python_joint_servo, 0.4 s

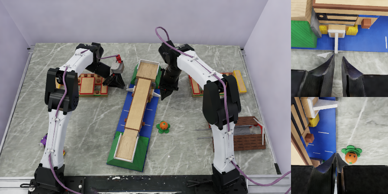R joints 23 123 104 -68 -8 36, 358 -103 90, 2 16 -99, -22 -96 -16, 0. L joints -14 145 122 -72 62 91, 442 73 52, -21 -85 -48, -97 22 3, 11. Camera -189 9 974, 52 -4 -85, -2 -100 3
right.servo_j([0.401, 2.146, 1.817, -1.184, -0.145, 0.631])
right.gripper.move(0.000)
left.servo_j([-0.244, 2.537, 2.125, -1.250, 1.074, 1.596])
left.gripper.move(0.011)

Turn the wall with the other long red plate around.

right.servo_j([0.299, 2.113, 1.838, -1.143, -0.086, 0.410])
left.servo_j([-0.240, 2.515, 2.125, -1.241, 1.078, 1.583])
